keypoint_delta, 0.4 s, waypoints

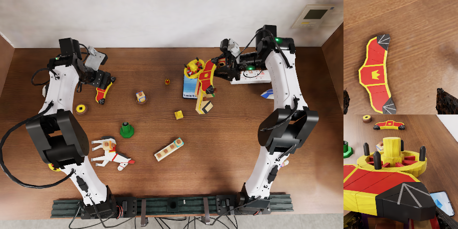R 165 622 453, -84 51 17, 23 6 97, 47. L -283 725 471, 17 89 43, 93 0 -38, 80. Camera 860, 1 92 39, 100 -1 0

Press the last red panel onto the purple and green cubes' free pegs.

R517503507517512553503516460 L467564510496505495482508482
